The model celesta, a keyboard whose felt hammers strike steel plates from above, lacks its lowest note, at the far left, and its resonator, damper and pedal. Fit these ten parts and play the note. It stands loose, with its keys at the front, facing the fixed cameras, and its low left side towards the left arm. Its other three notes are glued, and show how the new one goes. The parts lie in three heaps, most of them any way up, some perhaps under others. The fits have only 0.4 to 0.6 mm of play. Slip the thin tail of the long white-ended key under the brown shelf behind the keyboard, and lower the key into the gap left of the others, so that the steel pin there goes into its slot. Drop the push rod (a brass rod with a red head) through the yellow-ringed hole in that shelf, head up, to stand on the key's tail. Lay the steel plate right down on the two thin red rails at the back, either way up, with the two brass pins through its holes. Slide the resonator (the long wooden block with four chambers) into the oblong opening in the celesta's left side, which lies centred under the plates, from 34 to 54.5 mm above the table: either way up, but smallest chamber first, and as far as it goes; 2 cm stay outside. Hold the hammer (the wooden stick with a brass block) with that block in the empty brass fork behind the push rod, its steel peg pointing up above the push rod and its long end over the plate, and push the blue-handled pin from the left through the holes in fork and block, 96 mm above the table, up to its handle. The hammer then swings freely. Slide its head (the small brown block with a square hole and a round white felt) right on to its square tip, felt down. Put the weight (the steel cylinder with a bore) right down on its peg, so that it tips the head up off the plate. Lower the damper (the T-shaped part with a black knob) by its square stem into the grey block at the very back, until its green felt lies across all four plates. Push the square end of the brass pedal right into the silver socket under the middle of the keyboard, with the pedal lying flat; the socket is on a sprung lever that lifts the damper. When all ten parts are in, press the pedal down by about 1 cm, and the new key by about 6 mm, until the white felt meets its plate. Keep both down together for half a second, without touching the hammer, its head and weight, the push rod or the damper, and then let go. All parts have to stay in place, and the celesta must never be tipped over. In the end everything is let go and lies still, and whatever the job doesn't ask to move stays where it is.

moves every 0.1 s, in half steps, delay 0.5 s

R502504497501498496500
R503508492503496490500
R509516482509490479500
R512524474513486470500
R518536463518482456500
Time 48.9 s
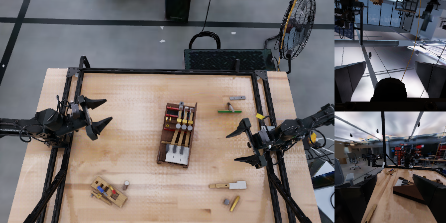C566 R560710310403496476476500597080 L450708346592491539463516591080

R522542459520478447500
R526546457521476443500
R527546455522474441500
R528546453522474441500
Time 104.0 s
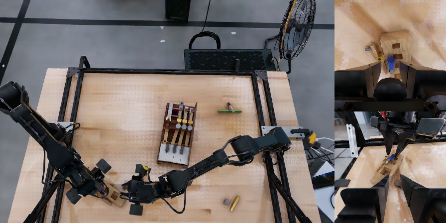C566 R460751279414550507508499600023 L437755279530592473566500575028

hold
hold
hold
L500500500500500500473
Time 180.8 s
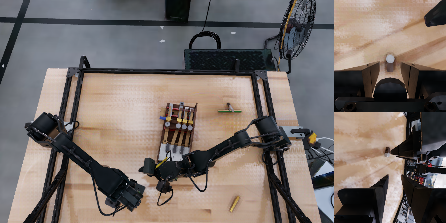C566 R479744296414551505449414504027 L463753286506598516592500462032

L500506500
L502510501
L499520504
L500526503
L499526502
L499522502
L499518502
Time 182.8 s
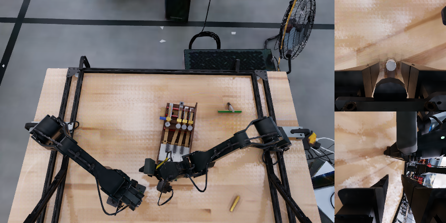C566 R479745296414551505449414503027 L463761287506598516592500462020

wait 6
R503490500498502499500
R506482502497502498500
R515456504490504493500 L500494500
R522440504486506489500 L499488502
R530418510481508485500 L502472501
R538406513478510483500 L502460501
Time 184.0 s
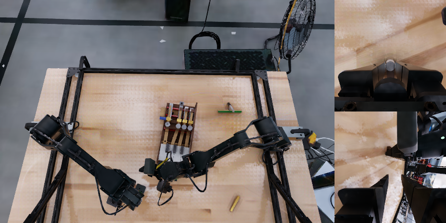C566 R479744296414551506449414503027 L463761287507598516592500462015

R543416530476510482500 L514450528489488492490
R546430545475512481500 L529446555478478483490
R549460570475512481500 L541448584467470475490
R554476584475510481500 L546450595460468470490
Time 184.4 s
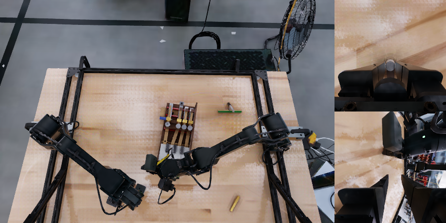C566 R483733297418557505443418513027 L464759287507598516592500462015

R555492600475510481500 L547450604457464470490
R557500604473512479500 L548448605457464470490
R557502606475512481500 L550450603457464470490
R556502605476510479500 L550448603459464468490
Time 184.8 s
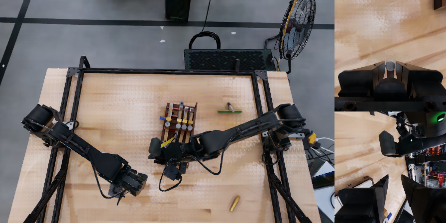C566 R492718305427568501435430531027 L468749297515599505596487475015

R556500605476510479500 L548448605459464468490
R556498605475510481500 L548448605459464468490
R553504606475512481500 L548448605457464470490
R547508604475512481500 L548446605457464470490
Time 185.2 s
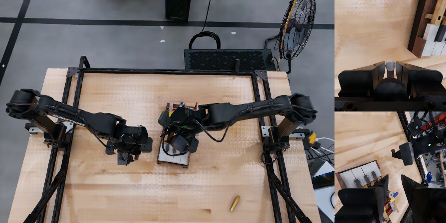C566 R503717326437577493430447549027 L477740318537591483593463507015

R534524601475512481500 L548448605459466468490
R522538597475510481500 L548450602459466468490
R507548583478508483500 L545466590462468471490
R499548570481508485500 L542478577464470475490
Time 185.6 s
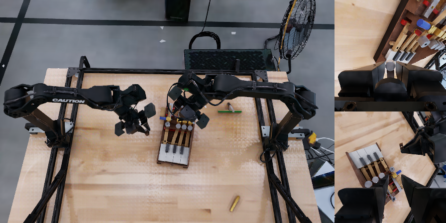C566 R514717348447583484429467562027 L487730338562574472577452543015

R494542554486506489500 L538500559469472479490
R495534546487506490500 L535514547470474480490
R498522529492504494500 L531532529475478481490
R498512519495502496500 L528544519478480483490
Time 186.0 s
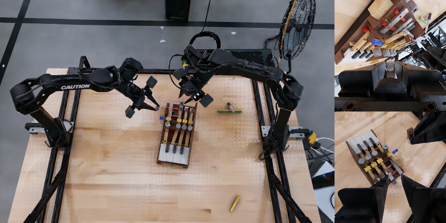C566 R519724367457586473431488571027 L497721358582550472552455572015

R498504509 L528554513478480483490
L530556510477480485490
L522544501481486488490
L512534497487490490490
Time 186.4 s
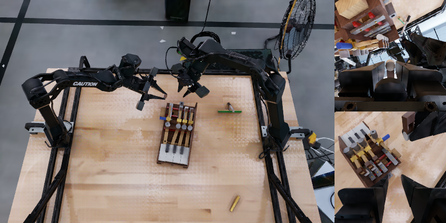C566 R519731376462586467433498574027 L503723367592534479534464587015

L504520488495494494490
L501510483
L500502487
L499500492
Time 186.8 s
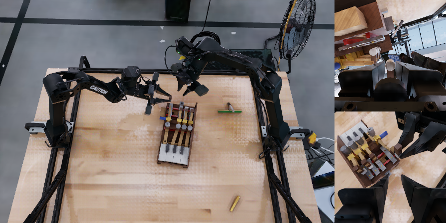C566 R518732377463586466433500575027 L509735370597520489516477596015

hold
hold
hold
hold
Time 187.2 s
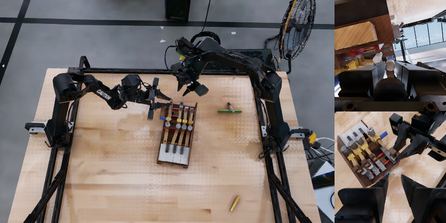C566 R518732377462586466433500575027 L510738367598518491513478597015

hold
hold
hold
R502502501499502502500 L500502497
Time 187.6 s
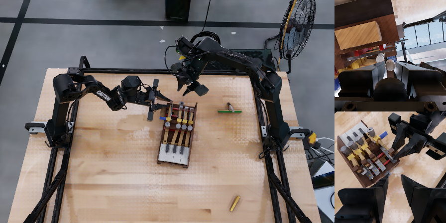C566 R518732377462586466433500575027 L510738366598517490513478597015

R502504501498506506500 L498502496503500502490
R502508504495512514500 L498504496
R502510507493518520500
R506514509489524524500
R507516510488530529500
R506518512487530530500
R506516512487530530500
R504514511488528529500
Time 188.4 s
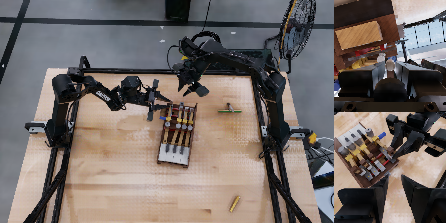C566 R519734378453582467439497579027 L510738366598519491513477596015

R507512510489526527500
R506512509489524527500
R507514510491524526500
R506512509490524523500
